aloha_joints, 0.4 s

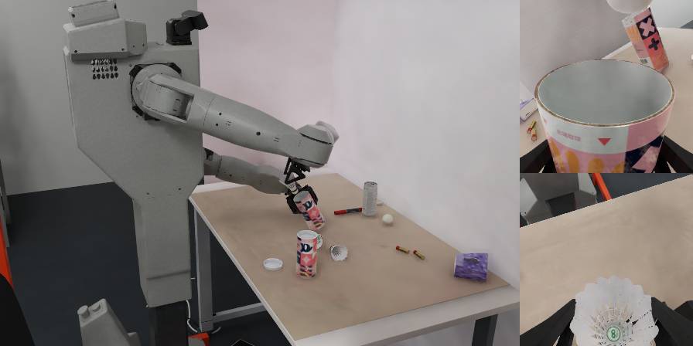R joints -71 -36 91 90 -19 20 81, 476 -16 245, -52 34 -79, 40 91 12, 58. L joints 23 15 -30 -56 16 -46 78, 564 -16 110, -14 -99 -5, -86 15 -48, 67. Camera -334 -1689 941, 36 87 -34, 92 -39 0
[0.404, 0.268, -0.520, -0.981, 0.278, -0.808, 1.358, 0.75, -1.235, -0.635, 1.580, 1.579, -0.335, 0.349, 1.418, 0.64]

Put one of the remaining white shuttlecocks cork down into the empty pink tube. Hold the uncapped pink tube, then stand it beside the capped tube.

[0.404, 0.268, -0.520, -0.981, 0.278, -0.809, 1.358, 0.67, -1.211, -0.540, 1.593, 1.400, -0.321, 0.441, 1.423, 0.62]
